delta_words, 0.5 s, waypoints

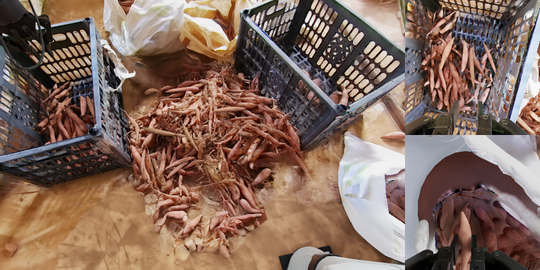R 602 609 76, -7 100 4, 70 2 72, 20. L -446 435 453, 0 100 0, 90 0 43, 28. Camera 801, -3 91 42, 100 3 0

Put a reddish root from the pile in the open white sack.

R right 17 down 3 near 4 tipnear 2 tipright 4 close 20 L right 0 close 1
